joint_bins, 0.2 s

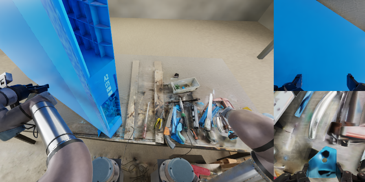R joints -142 -115 -110 -45 90 -246, 238 -726 65, -1 0 -100, 25 -97 0, 56. L joints 138 -99 113 -148 -128 34, 382 579 465, 83 -1 -56, 2 100 0, 87. Camera -63 33 990, 62 -1 -78, 1 -100 2

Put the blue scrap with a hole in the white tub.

128 128 128 128 128 128 45 128 128 128 128 128 128 255
